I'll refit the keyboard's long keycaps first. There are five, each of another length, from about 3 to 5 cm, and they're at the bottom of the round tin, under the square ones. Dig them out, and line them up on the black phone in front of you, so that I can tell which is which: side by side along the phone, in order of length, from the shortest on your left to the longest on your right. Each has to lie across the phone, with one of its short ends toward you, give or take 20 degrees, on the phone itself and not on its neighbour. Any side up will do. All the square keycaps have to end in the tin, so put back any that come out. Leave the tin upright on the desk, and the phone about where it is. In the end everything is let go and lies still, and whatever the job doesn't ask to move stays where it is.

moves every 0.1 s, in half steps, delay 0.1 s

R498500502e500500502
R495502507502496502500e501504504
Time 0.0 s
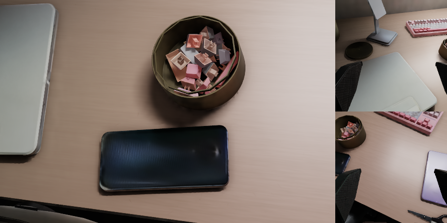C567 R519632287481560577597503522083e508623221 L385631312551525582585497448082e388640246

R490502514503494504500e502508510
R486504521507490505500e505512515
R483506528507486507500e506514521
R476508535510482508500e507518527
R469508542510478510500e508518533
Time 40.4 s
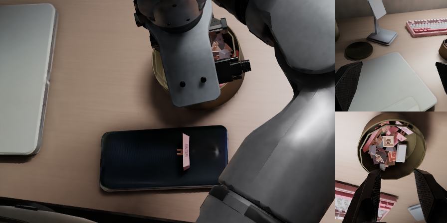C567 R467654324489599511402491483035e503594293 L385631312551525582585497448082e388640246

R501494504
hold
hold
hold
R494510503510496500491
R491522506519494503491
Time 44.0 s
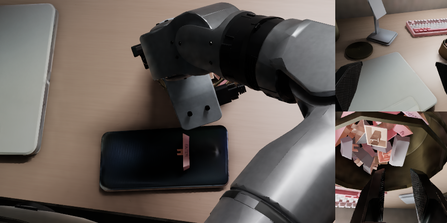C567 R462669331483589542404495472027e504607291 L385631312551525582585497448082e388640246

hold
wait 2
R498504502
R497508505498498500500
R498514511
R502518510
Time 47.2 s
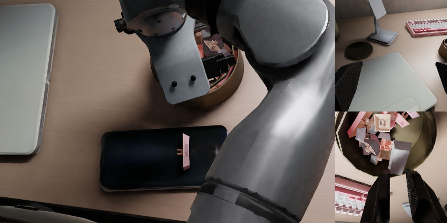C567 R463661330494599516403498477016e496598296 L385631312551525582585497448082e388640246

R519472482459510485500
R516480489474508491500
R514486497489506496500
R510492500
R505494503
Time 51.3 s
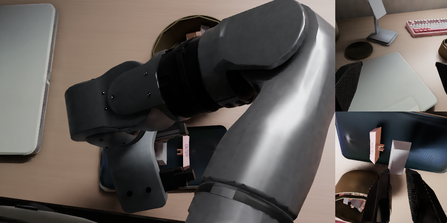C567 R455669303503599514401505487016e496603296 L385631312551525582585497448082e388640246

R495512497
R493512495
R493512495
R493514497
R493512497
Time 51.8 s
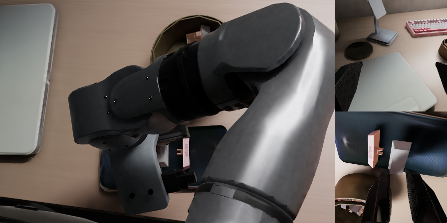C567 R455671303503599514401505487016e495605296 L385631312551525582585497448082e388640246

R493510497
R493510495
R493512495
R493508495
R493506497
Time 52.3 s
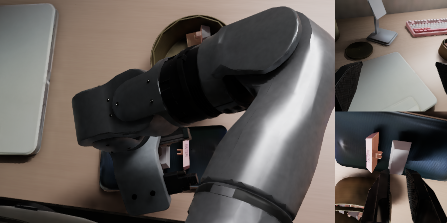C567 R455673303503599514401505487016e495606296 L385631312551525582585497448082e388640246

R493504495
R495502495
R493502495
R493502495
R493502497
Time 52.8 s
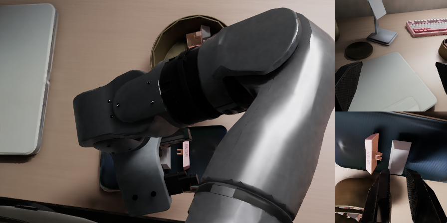C567 R455673302503599514401505487016e495606296 L385631312551525582585497448082e388640246

R496500499
R496500499
R497500496
hold
R500500498502500500514
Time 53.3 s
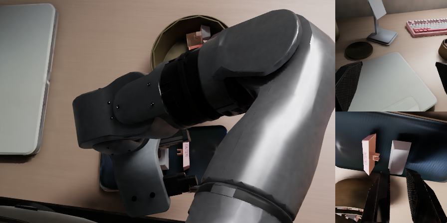C567 R454673302502599514401504486016e495606296 L385631312551525582585497448082e388640246

R500500500502500500507
hold
hold
hold
hold
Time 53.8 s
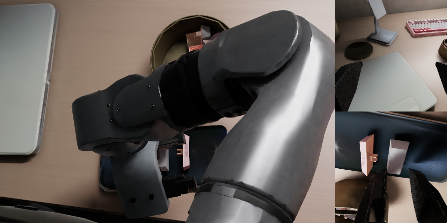C567 R454673302502599515401504486023e495606296 L385631312551525582585497448082e388640246

hold
R502488498
R502476498
R499470496
R499470506500502498500
R501472514501502496500
R504472522503504493500
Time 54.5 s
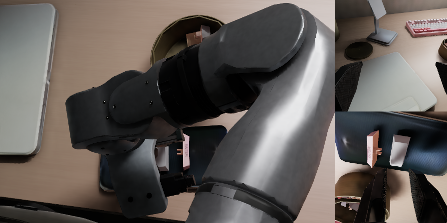C567 R454669302503599516401505486023e496604296 L385631312551525582585497448082e388640246

R504472524503504493500
R504474522501504494500
R504478524501504494513
R505480528503504493513
R505482530504504491507
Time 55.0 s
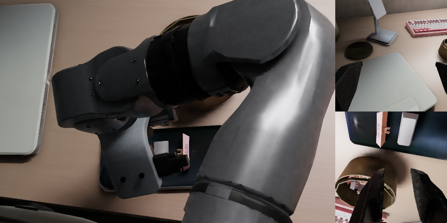C567 R456664307509598518401511489031e494600297 L385631312551525582585497448082e388640246

R506482531504504491500
R506480531503506491500e483472505
R503484526501504496500e485474505
R504488522501504494500
R506490521501504494500
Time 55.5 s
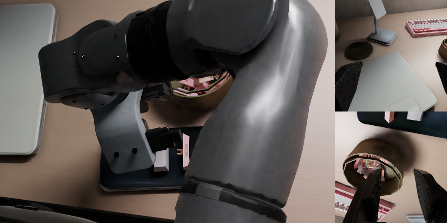C567 R457660313516597520402518491035e491595298 L385631312551525582585497448082e388640246

R507486525503504493500
R509486525503504493500
R506486523503504493500
R504488522503504493500
R504488520503504495500
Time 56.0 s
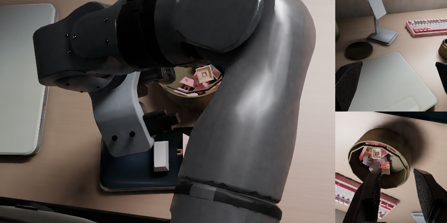C567 R458658318521595522403523493035e489593298 L385631312551525582585497448082e388640246

R505488517e486478501
R504490513e488478500
R505490517501504496500
R506488521501504494500
R508480531504504491500
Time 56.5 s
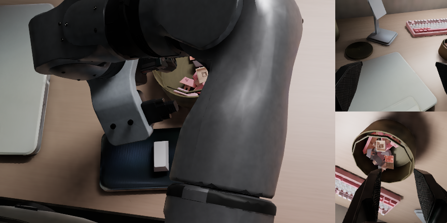C567 R459657320524594523404526495035e487591298 L385631312551525582585497448082e388640246

R510476533504506491500
R506484521503504493500
R504490511
R501494506
R501494506
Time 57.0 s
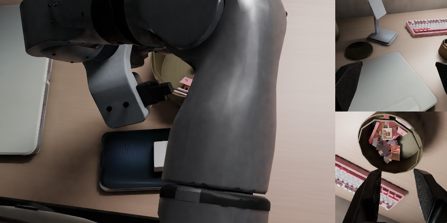C567 R460654324529593524405531496035e485590299 L385631312551525582585497448082e388640246

R501494506
R501494506
R501496504
hold
hold
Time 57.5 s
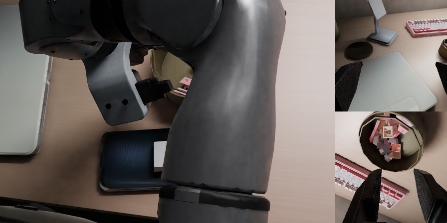C567 R460654325529593524405531497035e485589298 L385631312551525582585497448082e388640246

hold
R510508498497502505465
R518514497494502509465
R519518494494502511480
R519522492492500512500
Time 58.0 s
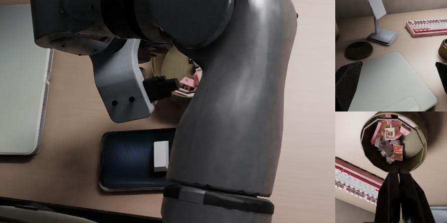C567 R462655325526594522404527499000e487590298 L385631312551525582585497448082e388640246

R521522492492502512500
R523524492492502512500
R515518495496502509500
R515518495494500509500
R517518495494502509500
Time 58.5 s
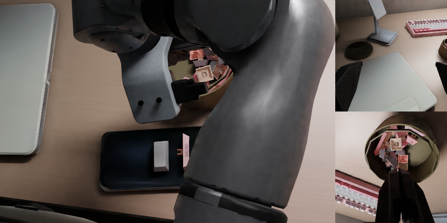C567 R467659324518597516402519500000e493591297 L385631312551525582585497448082e388640246

R521520494494502509500
R517520495494502509500
R513516496495502507500
R512516498495502505500
R510518498
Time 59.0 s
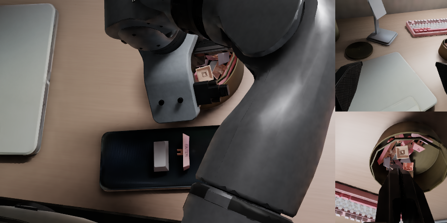C567 R471662323513598511401513502000e497593296 L385631312551525582585497448082e388640246

R510518498496500503500
R508518499
R506516499498500502500
R506514499
R506514497499500504500
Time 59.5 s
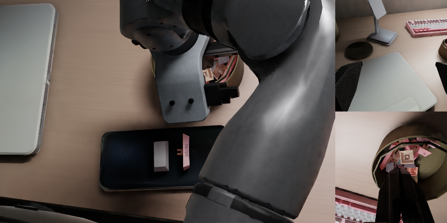C567 R472665323512599510401512502000e497594296 L385631312551525582585497448082e388640246

R506512497
R504512499
R502512500
R502514500
R500514498
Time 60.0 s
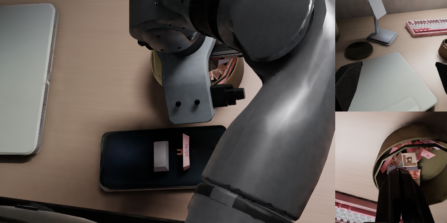C567 R473667323510599510401510502000e498596295 L385631312551525582585497448082e388640246

R500514498
R502514498
R502514498
R502514500
R500512500
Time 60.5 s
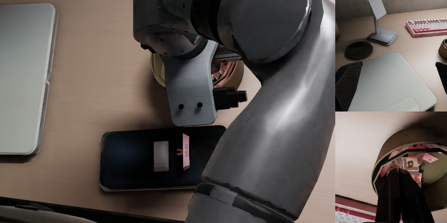C567 R473669323510599510401510502000e497597296 L385631312551525582585497448082e388640246

R500508498
R499506496
R499504496
R499504496
R499504496
R500504498
hold
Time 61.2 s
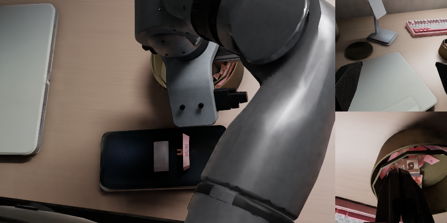C567 R473670323510599509401510502000e497598296 L385631312551525582585497448082e388640246

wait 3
R500504500
R500508502
R502514502
R503516504
R503516504
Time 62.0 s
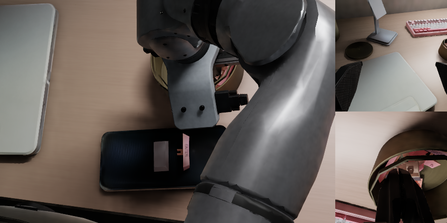C567 R473672323510599509401510502000e497599296 L385631312551525582585497448082e388640246

R503514504
R504508501
hold
R494500503501500504500
R487500506503500508500
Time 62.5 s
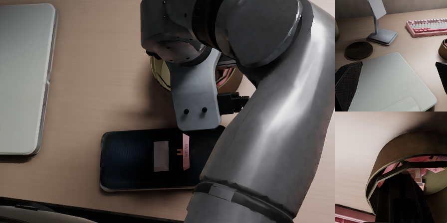C567 R473674323510599509400510502000e496600296 L385631312551525582585497448082e388640246

R481500509504500511500
R475500511504500513500
R475500511506502513500
R475500511506502513500
R483486507504500509500
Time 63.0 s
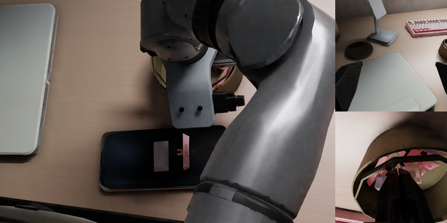C567 R470674325502599513400502502000e496601296 L385631312551525582585497448082e388640246

R491474504501500506500
R496474501
R496470499500502502500
R495466497498504498500
R493462497498506498500
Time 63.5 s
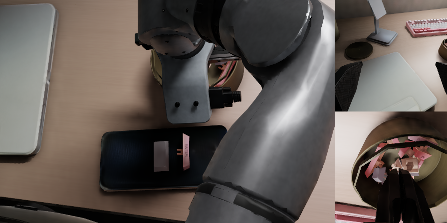C567 R469670325501599513400501503000e497599296 L385631312551525582585497448082e388640246

R492472499
R494474499493514493500
R496474499487524486500
R496470501486532480529
R498470502486534478529
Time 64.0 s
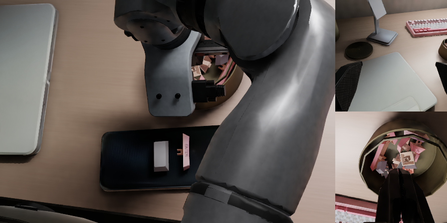C567 R469665324512599506401511513009e494596297 L385631312551525582585497448082e388640246

R501468504488534478521
R501468506488534478500
R501468506489534475500
R501468508491534475500
R503476508497524484500
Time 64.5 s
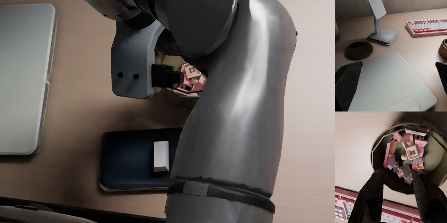C567 R469660325531595492411532533029e485596299 L385631312551525582585497448082e388640246

R503486506499514494500
R501492504
R501494504
R498494502
R498494502
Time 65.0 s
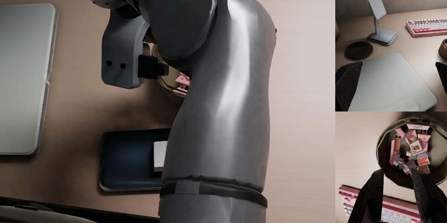C567 R469658325533594489414535538029e483597299 L385631312551525582585497448082e388640246

R498496502
R500496502
hold
hold
hold
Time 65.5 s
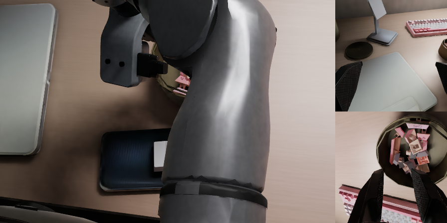C567 R469658326533594490414534538029e483597299 L385631312551525582585497448082e388640246

hold
R504512497500502502490
R507522495501502504490
R509528494501504506494
R511526496
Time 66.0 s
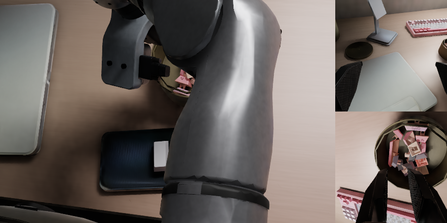C567 R469660325530595489414531539020e484597299 L385631312551525582585497448082e388640246

R511526496
R511524496500500500500e498500500
R511524496e498498500
R511522494
R507522493498500500500
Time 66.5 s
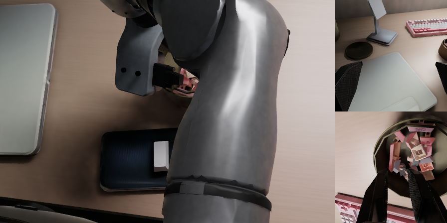C567 R471664325529595490414530540020e485598299 L385631312551525582585497448082e388640246

R507520495
R507520495
R508516497500500500500
R506514497
R508514497
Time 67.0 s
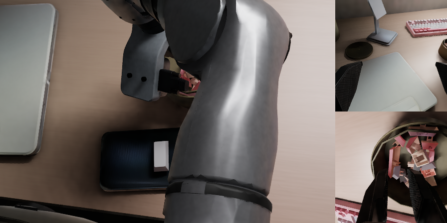C567 R472667324527596489413529541020e485599299 L385631312551525582585497448082e388640246

R509516496
R508516497
R508516499
R508516499
R508516499
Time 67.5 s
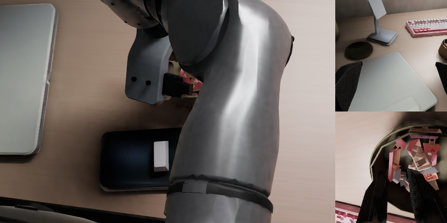C567 R472669324527596489413529541020e485600299 L385631312551525582585497448082e388640246

R508516497
R508516497
R508516497
R506512497
R506508497
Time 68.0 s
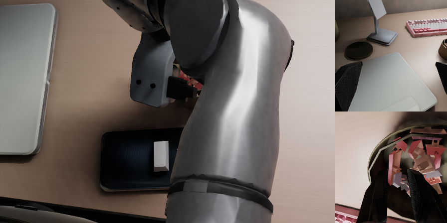C567 R473671324527596489414529541020e485602299 L385631312551525582585497448082e388640246

R506506497
R506506497
R506506497
R504506497
R502504498
hold
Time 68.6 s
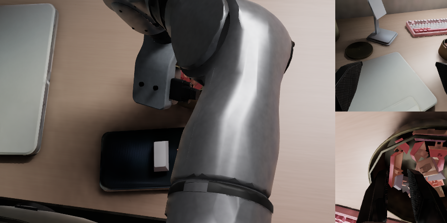C567 R474672323528595489414530541020e485602299 L385631312551525582585497448082e388640246

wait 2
R500504498502500498500
R501510496
R504516497
R506520497
R506518501
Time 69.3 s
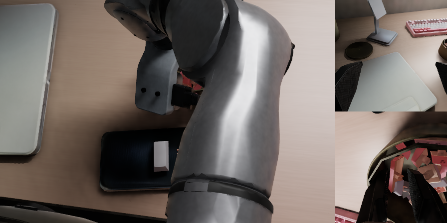C567 R474674322528595489414530540020e485603299 L385631312551525582585497448082e388640246

R506514501
R504508501
R504502501
R502500500
hold
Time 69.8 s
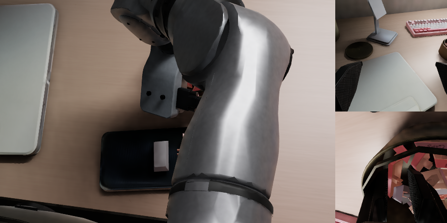C567 R475676322528595490414530541020e485605298 L385631312551525582585497448082e388640246

R502500500502500498481
R502500500502500498481
R502500502500500500493
R502502500500500500495
R500502500500502500495
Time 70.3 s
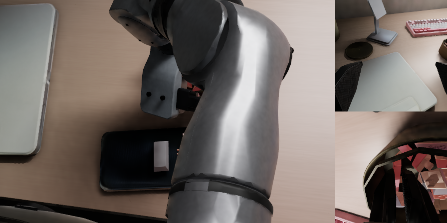C567 R475675323530595490414531540007e485604299 L385631312551525582585497448082e388640246

R500504498500502500495
R494498499
R486494501
R482484503
R477474506
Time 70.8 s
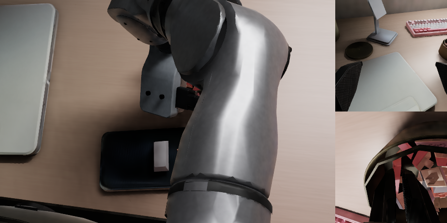C567 R474675323531595490414532540007e484604299 L385631312551525582585497448082e388640246

R481472508
R483470507501496506495
R485468507500492510495
R485466505498490513495
R485466505499484516495
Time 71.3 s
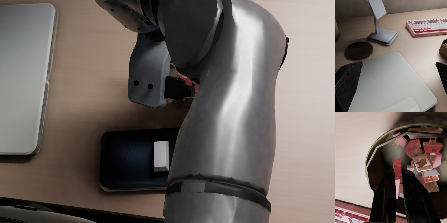C567 R472669324528596491412529538007e485600299 L385631312551525582585497448082e388640246

R483466505500478520495
R483470505500478520495
R481470508502476522495
R481468509504476524495
R481470509504476520495
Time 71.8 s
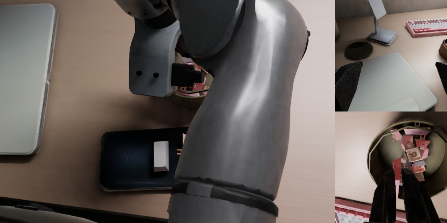C567 R470663326515599495404515525007e488596298 L385631312551525582585497448082e388640246

R477472510504476520495
R478470514506474521495
R481470516506478519495
R486478511504486511495
R489488506503494508495
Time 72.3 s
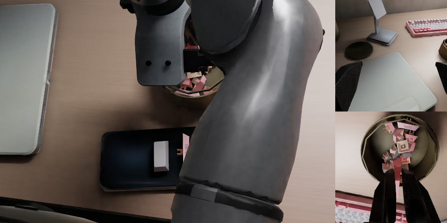C567 R468658327504600498401504509007e490593298 L385631312551525582585497448082e388640246

R491492504
R492492503
R493492505
R493492505
R495494505
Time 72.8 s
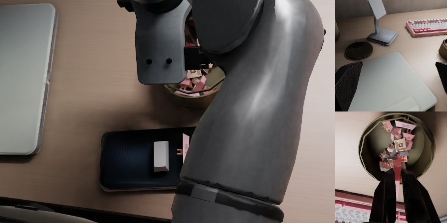C567 R467658328502600499400502508007e491593298 L385631312551525582585497448082e388640246

R496496503
hold
hold
hold
hold
hold
